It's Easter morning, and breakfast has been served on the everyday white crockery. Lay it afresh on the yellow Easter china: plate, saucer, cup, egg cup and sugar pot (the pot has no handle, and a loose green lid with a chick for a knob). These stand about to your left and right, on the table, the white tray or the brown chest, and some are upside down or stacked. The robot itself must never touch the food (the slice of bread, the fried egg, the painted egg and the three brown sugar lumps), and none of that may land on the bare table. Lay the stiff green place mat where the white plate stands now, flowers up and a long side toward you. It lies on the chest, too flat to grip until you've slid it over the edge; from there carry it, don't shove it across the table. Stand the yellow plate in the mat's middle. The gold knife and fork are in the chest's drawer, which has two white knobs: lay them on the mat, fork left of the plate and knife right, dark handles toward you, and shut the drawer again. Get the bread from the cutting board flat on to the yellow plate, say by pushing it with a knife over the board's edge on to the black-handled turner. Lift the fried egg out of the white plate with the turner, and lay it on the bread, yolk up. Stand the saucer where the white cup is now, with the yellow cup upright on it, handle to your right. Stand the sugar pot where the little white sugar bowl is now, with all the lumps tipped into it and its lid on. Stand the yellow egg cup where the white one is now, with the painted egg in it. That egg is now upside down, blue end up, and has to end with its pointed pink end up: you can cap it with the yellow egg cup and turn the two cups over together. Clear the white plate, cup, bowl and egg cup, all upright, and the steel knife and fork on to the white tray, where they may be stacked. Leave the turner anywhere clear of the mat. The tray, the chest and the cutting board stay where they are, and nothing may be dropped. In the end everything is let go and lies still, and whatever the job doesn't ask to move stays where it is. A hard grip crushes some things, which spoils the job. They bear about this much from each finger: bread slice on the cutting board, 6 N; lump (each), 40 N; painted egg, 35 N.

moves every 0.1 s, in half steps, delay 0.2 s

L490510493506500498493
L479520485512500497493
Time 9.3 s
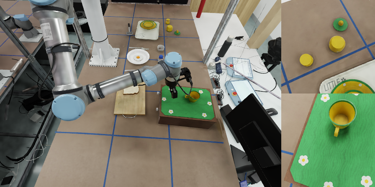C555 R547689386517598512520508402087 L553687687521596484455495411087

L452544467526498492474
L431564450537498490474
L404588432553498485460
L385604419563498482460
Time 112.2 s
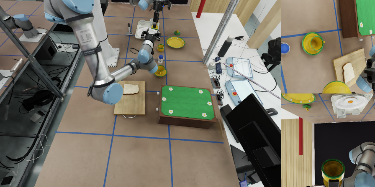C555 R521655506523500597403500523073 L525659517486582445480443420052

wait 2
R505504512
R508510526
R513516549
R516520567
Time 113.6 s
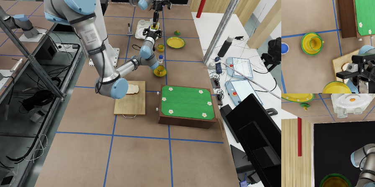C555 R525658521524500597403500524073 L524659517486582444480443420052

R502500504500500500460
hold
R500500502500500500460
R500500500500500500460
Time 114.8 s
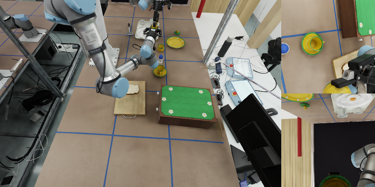C555 R525658522524500597403500524052 L525659517486582445480443420074

L514408561
L517410589500502492500
L519422613501504484500
R495498484 L516486631500506466500
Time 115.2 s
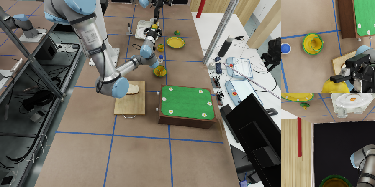C555 R525658522524500597403500524052 L526651522486582445480443420074

R492494468 L511548644501508450500
R487490443 L511612624502510436500
R481486421 L512658599502512428500
R478482407 L513686555504512426500
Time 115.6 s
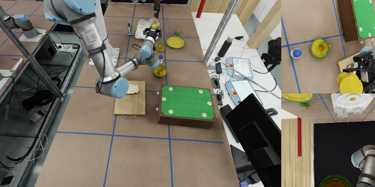C555 R524657520524500597403500524052 L528651537498584445469447421074

R476480397 L517702521504512426500
R476480393 L519708489502512428500
R473480391 L520710467502512430500
R476482403 L521714455502512432500
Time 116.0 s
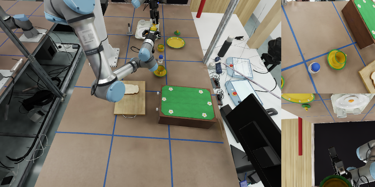C555 R522655509524500597403500524052 L531674543521581446451461422074

R479484415 L523714447502512434500
R486488441 L521716447502510436500
R492492460 L519716447502510436500
R495496478 L515706457503508442500
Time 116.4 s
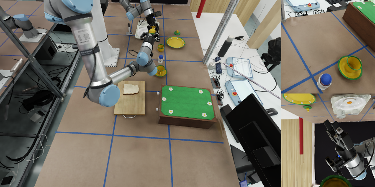C555 R519653498524500597403500524052 L534700537540573444438477425074

R497498488 L510692465503508448500
R500498494 L505656480502506460500
R500498496 L501624488502506470500
L500582494501504480500
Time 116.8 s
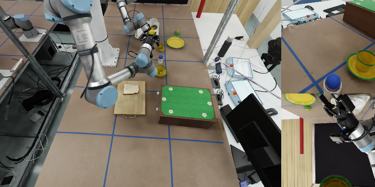C555 R518653495524500597403500524052 L536724532554562443432494427074

L498550498501502488500
L498526498500500494500
L498512500
L498506500
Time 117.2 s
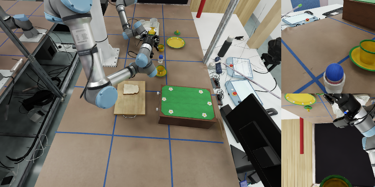C555 R518653495524500597403500524052 L536734531558558443430500428074

hold
hold
hold
hold
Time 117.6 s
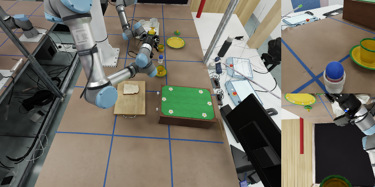C555 R518653495524500597403500524052 L536734531559557443431500428074

hold
L511504487
L525508476
L544520457
L561528444
L565534442
L563538444
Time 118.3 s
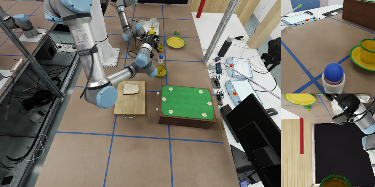C555 R518653495524500597403500524052 L539736528559557443431500428074

L555536453
L548532459
L534522472
L523514483
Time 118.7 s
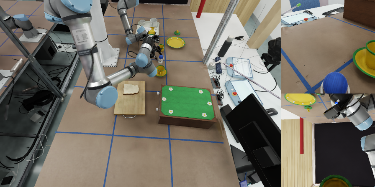C555 R518653495524500597403500524052 L546741521559557443431500428074

L513506491500500500460
L508502498500500500460
L504500500500500500460
hold
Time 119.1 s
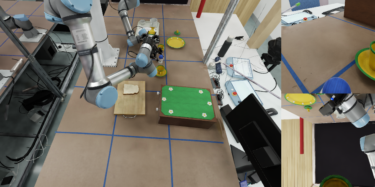C555 R518653495524500597403500524052 L549743519559557443431500428074

L500498502500500500460
L498498502500500500460
L498498502500500500460
R499500516 L498480502500500500460
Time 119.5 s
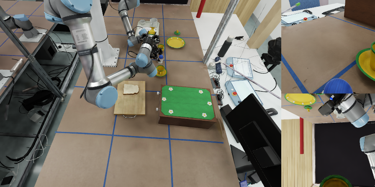C555 R518653495524500597403500524052 L549743519559557443431500428052

R498502532500496500490 L498462502
R497502556500494500490 L494420502498504498490
R496502574500492500490 L492384504496506498490
R495504588500490500490 L475350514490520497490
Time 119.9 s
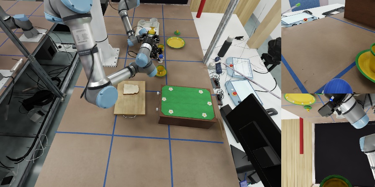C555 R518653497523500597403500523052 L549740519559557443431499428052

R494504595500490500490 L457326521484530495490
R494504599500488500490 L432310532471548492490
R494502601500488500490 L410302543463562488490
R494502601500488500490 L387302553451578483490
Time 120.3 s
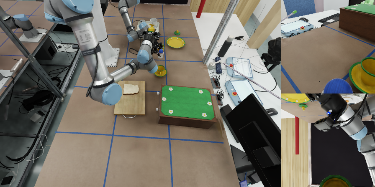C555 R518653508519500598402500519052 L545722521554554435424497435052

R494502601500488498490 L371306562443588477490
R492502601500488498490 L359310561434594474490
R492504601500488500490 L351312557428598470490
R492504601500488500490 L374330512436584474490
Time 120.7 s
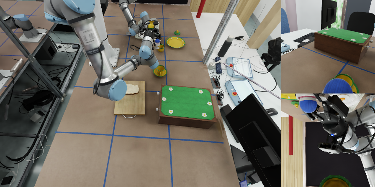C555 R517653519514500599401500514052 L532697526532534411407491464052

R494504601500488500490 L400346468445570477490
R494502593500490500490 L433378444459550482490
R495502584500492500490 L458408432471534488490
R496502560500494500490 L477442447484520493490
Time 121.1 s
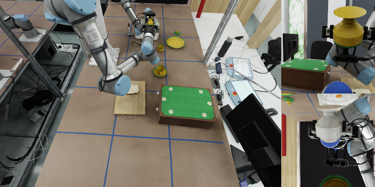C555 R516654531509499600400500509052 L518677526501507400400496498052

R496500540 L488466465492512496490
R497500522 L495482480496506498490
R499500512 L497492490
R498500506 L500496494
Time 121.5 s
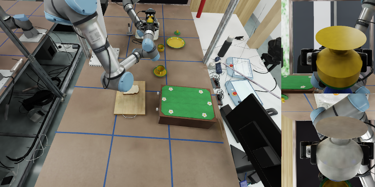C555 R516654538507499600400500507052 L515670521493500400400500507052

R498500504
hold
hold
hold
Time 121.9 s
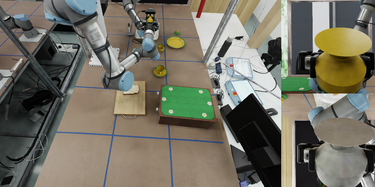C555 R516654539507499600400500507052 L515670520492500400400500508052

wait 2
R500502496 L500498502
R500502494 L502494502
R499508490 L502490504
R499514488 L502484508
R501518484 L501482512
R501522484 L501480514
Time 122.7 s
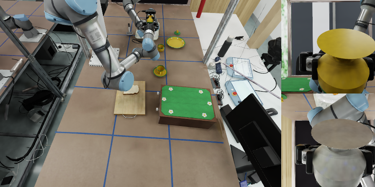C555 R515654538507499600400500507052 L515669520492500400400500508052

R501522484 L501482514
R499520486 L501484512
R501514490498500506490 L498490508500498506490
R504510492501500514490 L496494506501498514490
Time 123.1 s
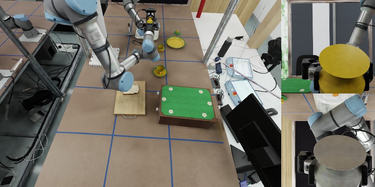C555 R515657537507499600400500507052 L515666521492500400400500508052

R506508494502500534490 L494496504502500534490
R510506493503500550490 L492498502503500550490
R514506495504500574490 L488498501504500574490
R518506495506500592490 L484498501508500594490
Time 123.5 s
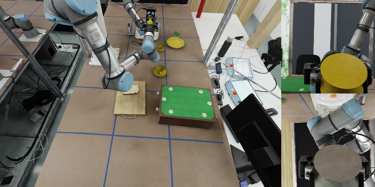C555 R516658536506499600401492506052 L515666522493500400401492507052

R520508497507500614490 L482496501509500614490
R522510497508500630490 L482494501510500630490
R520514497509500646490 L482490501511500646490
R520516497511500658490 L482486503511500658490
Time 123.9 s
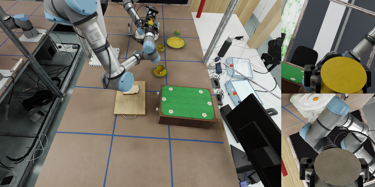C555 R517659536506500600412453506052 L514665522493500400412453506052

R516520497512500668490 L484482503512502668490
R514524497513500676490 L486480503513502676490
R508526498513500680490 L490478503513502680490
R504528498513500684490 L494476502513500684490
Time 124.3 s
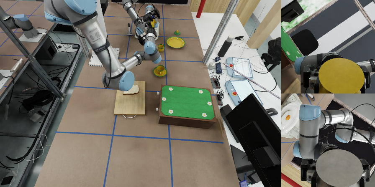C555 R519661536507500600460409502052 L512663523493500400460409503052

R498526498513500686490 L500476504513500686490
R492526498513500688490 L506474504513500688490
R486524501513498684490 L510478503513500684490
R482522501513498680490 L514480501513500680490
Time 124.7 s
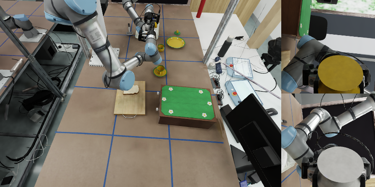C555 R520664536507500600529404498052 L512661523493500400529404498052

R480518501510498668490 L516482501512500670490
R480514501509498656490 L518484499512500660490
R482510499508498636490 L516488499510500638490
R484508499507500616490 L516492499509500618490
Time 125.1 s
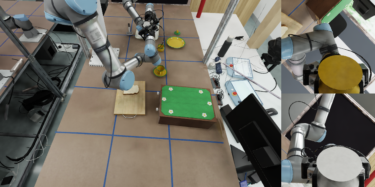C555 R518666536507500600584446494052 L513659523493500400583445494052

R486506497505500588490 L512496499505500590490
R488504497504500566490 L510498499504500566490
R494506500503500542490 L506494496503500542490
R496510504501500524490 L504490494501500524490
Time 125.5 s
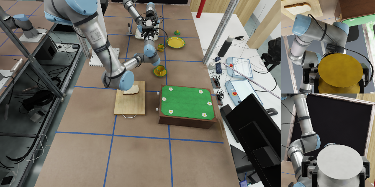C555 R516667536506500600599489494052 L515657523493500400599489493052

R499518510501500512490 L501484488501500512490
R501524514500502506490 L499478484500500506490
R501524516 L497474482
R503522516 L497474482
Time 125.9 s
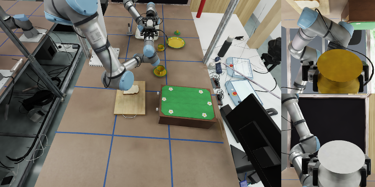C555 R515669537506500600600499494052 L516656522494500400600499494052

R503516512 L497480486
R502510508 L499486490
R502506504 L500492494
L500494498
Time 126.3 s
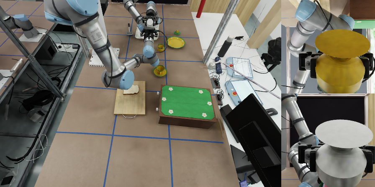C555 R515671539507500600600500493052 L515654520493500400600500493052

L498496498
hold
hold
hold
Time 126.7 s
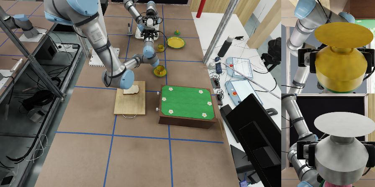C555 R516672539507500600600500493052 L515653520493500400600500493052

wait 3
R497508486 L501492514
R496518472 L502482528
R494534440 L506466568503498490490
R495548412 L510454604507496482490
R507538417494508504490 L512466632517492451490
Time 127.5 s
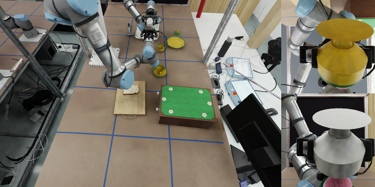C555 R515672537507500600600500493052 L515651522493500400600499493052

R520522431490518507490 L511480652526486424490
R545558453479540515490 L511502654532482400490
R568596470469558520490 L509518652537480386490
R585640481462574526490 L509532648541482379490
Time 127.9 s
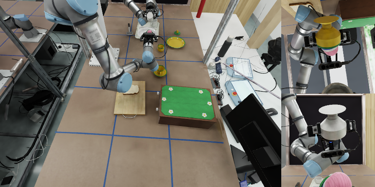C555 R516677528511502599599501489052 L516648537498508400597478496052

R595672486456582529490 L511540646547484375490
R599690486454588531490 L511546646551490375490
R601698484452590531490 L511552644557494376490
R601702484452590531490 L511558644563498378490
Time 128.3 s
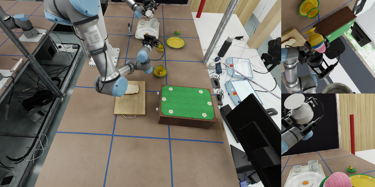C555 R527693527540520590590508458052 L517652555514522403575434496052

R599702482450590531490 L509562642567500382490
R591692485454586529490 L509566642571506386490
R585684487458580527490 L509570644577508387490
R564660490467560520490 L509574644582514393490
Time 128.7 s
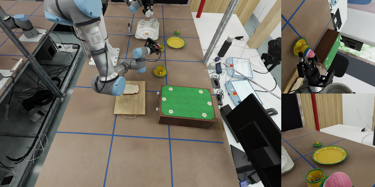C555 R540717525565543563567507426052 L519658572530535411533409475052

R544640491477542513490 L509576644586518395490
R524608495487526509490 L509580644592522400490
R512584497492514504490 L509582646594524404490
R506554500496506502490 L509584646599524408490
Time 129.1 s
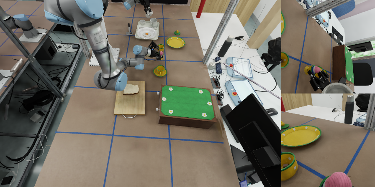C555 R547736524573556540547501412052 L520667589544547423490417444052

R502534500 L507586646601526412490
R500518500 L506580636597526420490
R500510500 L506576628594524426490
R500504500 L506562604577520441490
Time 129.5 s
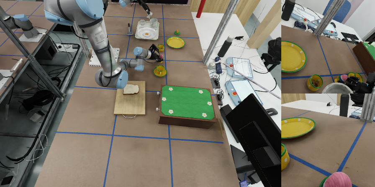C555 R548742524574557537545500410052 L521677606557555439458456421052

L505548582561516454490
L503532556540510470490
L502520534525506482490
L501514522513504491490
